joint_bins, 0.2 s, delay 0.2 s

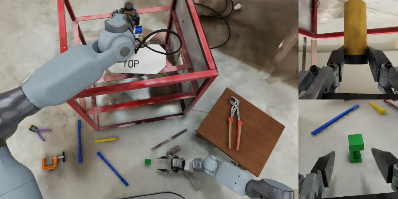R joints -63 35 -32 74 23 40 -29, 194 -139 85, 17 89 -42, 98 -20 -1, 57. L joints -42 -73 62 -79 52 -24 57, 737 -62 687, 84 -19 -51, 22 98 0, 31. Camera 170 -26 1297, 32 -9 -94, -14 -99 5

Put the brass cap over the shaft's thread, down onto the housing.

128 128 128 128 128 128 128 139 130 128 129 128 130 130 127 0
